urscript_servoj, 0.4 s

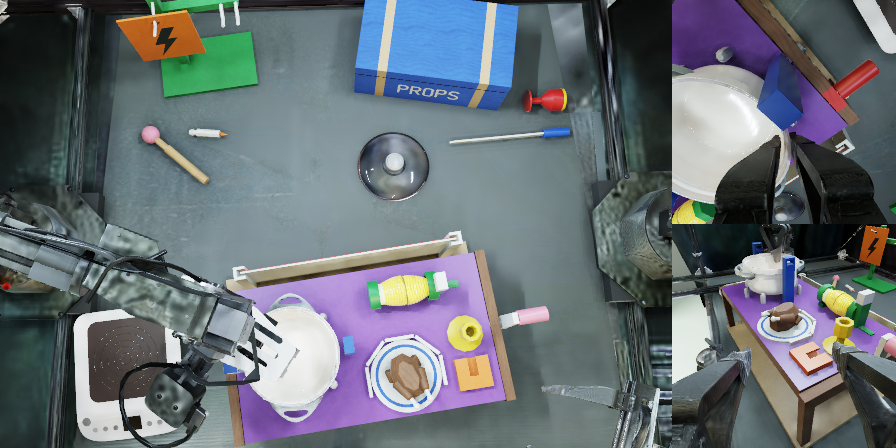R joints 81 10 36 -78 95 138, -241 -219 202, 34 94 -9, 94 -34 1, 63. L joints -21 0 10 -2 75 103, -131 120 182, -6 -4 -100, 55 83 -7, 5. Camera -163 12 949, 21 1 -98, -2 -100 -1
servoj([1.4131, 0.1731, 0.6308, -1.3615, 1.6543, 2.4017]) # right
rq_move(2) # right
servoj([-0.3617, 0.0056, 0.1829, -0.0396, 1.3006, 1.7940]) # left
rq_move(233) # left

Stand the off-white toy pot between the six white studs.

rq_move(1) # right
servoj([-0.3639, 0.0136, 0.2142, -0.0367, 1.2607, 1.7967]) # left
rq_move(255) # left
